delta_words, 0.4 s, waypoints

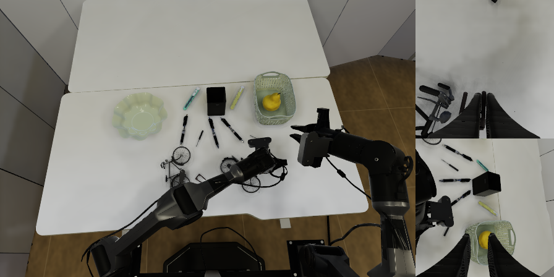R 227 616 300, -50 65 57, 4 -64 77, 14. L 207 912 304, 26 94 23, 96 -27 2, 3. Camera 960, -1 91 42, 100 1 0

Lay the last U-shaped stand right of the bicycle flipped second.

R right 0 tipaway 0 open 2 L right 11 down 22 away 4 tipaway 1 cw 1 tipright 1 close 3
